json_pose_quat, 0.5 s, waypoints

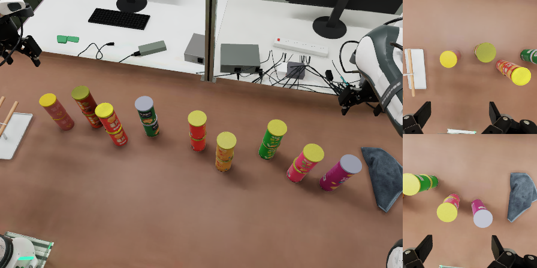R 566 -520 426, -7 -5 -100, 13 -99 4, 88. L 541 525 444, -7 0 -100, 9 -100 0, 88. Camera 34 -155 1083, 49 10 -86, 20 -98 0
{"right": {"position": [0.566, -0.520, 0.426], "rotation": [0.021, 0.997, 0.063, -0.038], "gripper": 0.088}, "left": {"position": [0.541, 0.525, 0.444], "rotation": [0.000, -0.998, -0.044, 0.037], "gripper": 0.088}}

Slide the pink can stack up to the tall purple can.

{"right": {"position": [0.457, -0.549, 0.400], "rotation": [0.115, 0.992, -0.027, 0.046]}}
